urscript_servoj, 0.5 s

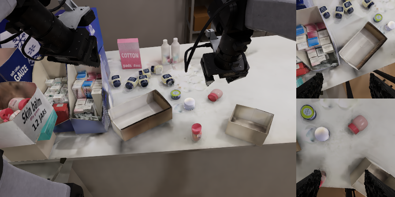R joints 21 106 93 -59 3 6, 392 -84 160, 30 7 -95, 25 -97 1, 59. L joints 9 76 88 -74 12 15, 297 247 281, 47 -13 -87, -17 -98 6, 61. Camera -89 0 549, 70 19 -69, 17 -98 -9
servoj([0.3707, 1.8455, 1.6287, -1.0368, 0.0465, 0.1035]) # right
rq_move(96) # right
servoj([0.1644, 1.3330, 1.5321, -1.2916, 0.2126, 0.2683]) # left
rq_move(90) # left

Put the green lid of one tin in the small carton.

servoj([0.4395, 2.0650, 1.8176, -1.0100, 0.0618, 0.1390]) # right
rq_move(98) # right
servoj([0.1422, 1.3097, 1.4894, -1.2357, 0.2845, 0.3026]) # left
rq_move(91) # left
